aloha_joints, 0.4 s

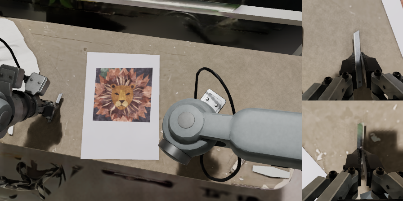R joints -7 44 -53 104 151 25 78, 395 -171 35, 4 -5 -100, -81 -59 0, 8. L joints -34 -70 115 -70 -118 26 3, 598 140 34, 21 -16 -97, -60 -80 0, 9. Camera 289 -97 872, 27 -1 -96, -32 -94 -8
[-0.595, -1.222, 2.013, -1.225, -2.054, 0.459, 0.048, 0.09, -0.124, 0.771, -0.922, 1.817, 2.632, 0.431, 1.364, 0.08]

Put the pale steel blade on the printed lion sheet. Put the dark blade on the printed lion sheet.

[-0.598, -1.222, 2.011, -1.228, -2.057, 0.460, 0.047, 0.00, -0.121, 0.771, -0.920, 1.819, 2.634, 0.433, 1.366, 0.00]
